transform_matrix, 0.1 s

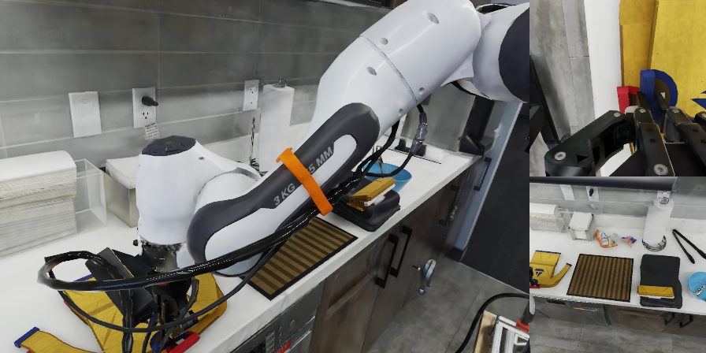R 538 347 30, 1 0 -100, 99 -16 1, 11. Camera 181 638 538, 52 -75 -41, -79 -60 11
matrix: 0.159 0.987 0.006 0.538 0.987 -0.159 -0.002 0.347 0.000 0.007 -1.000 0.030; gripper: 0.011

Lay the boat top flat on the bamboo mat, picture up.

matrix: 0.160 0.987 0.034 0.548 0.987 -0.160 -0.005 0.346 0.000 0.035 -0.999 0.044; gripper: 0.000
